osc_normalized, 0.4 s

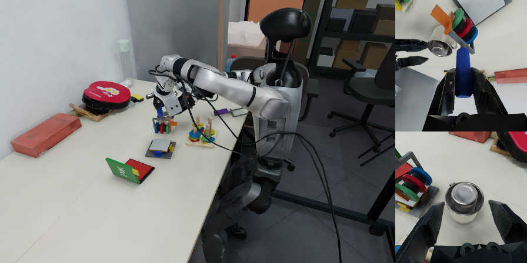R 403 -46 99, 71 50 -50, 57 -82 0, 63. L 394 85 181, 39 -32 -86, 51 85 -8, 20. Camera -16 792 627, 28 -77 -57, -94 -35 0

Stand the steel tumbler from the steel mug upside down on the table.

[0.034, 0.022, -0.022, 0.000, 0.000, 0.000, -0.56, 0.000, 0.000, 0.000, 0.000, 0.000, 0.000, 0.81]
